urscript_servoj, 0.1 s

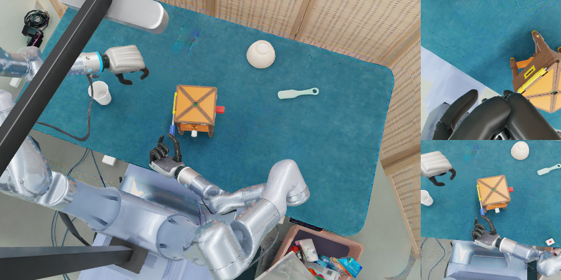R joints 53 -97 1 -109 -68 40 -193, 280 59 174, 96 27 -1, -20 68 -70, 30, tips -21 90 118, -41 113 145, -39 76 93, -50 75 74, -64 75 60. L joints -84 -42 33 -103 89 51 -18, 399 199 255, -24 -25 -94, 71 -70 1, 29, tips 11 94 121, 34 115 148, 30 72 85, 43 78 70, 57 75 56. Camera 7 -193 1224, 28 10 -95, 34 -94 0
servoj([0.9187, -1.6933, 0.0146, -1.8939, -1.1857, 0.7026, -3.3749]) # right
rq_move(183) # right
set_thumb([-0.021, 0.090, 0.118]) # right
set_index([-0.041, 0.113, 0.145]) # right
set_middle([-0.039, 0.076, 0.093]) # right
set_ring([-0.050, 0.075, 0.074]) # right
set_little([-0.064, 0.075, 0.060]) # right
servoj([-1.4697, -0.7383, 0.5749, -1.7933, 1.5503, 0.8951, -0.3197]) # left
rq_move(186) # left
set_thumb([0.011, 0.094, 0.121]) # left
set_index([0.034, 0.115, 0.148]) # left
set_middle([0.030, 0.072, 0.085]) # left
set_ring([0.043, 0.078, 0.070]) # left
set_little([0.057, 0.075, 0.056]) # left

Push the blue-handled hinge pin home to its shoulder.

servoj([0.9126, -1.6901, 0.0188, -1.8410, -1.2416, 0.6801, -3.3093]) # right
rq_move(171) # right
rq_move(177) # left
set_ring([0.043, 0.079, 0.070]) # left
